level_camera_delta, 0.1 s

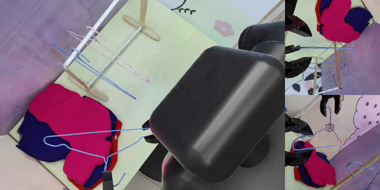R 14 781 10, -96 8 -28, -18 60 78, 45. L -107 657 -130, -20 59 78, 11 -78 62, 63. Camera 1012, 0 98 19, 100 0 0

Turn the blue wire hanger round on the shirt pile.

R500500500500500500455 L500500500500500500499
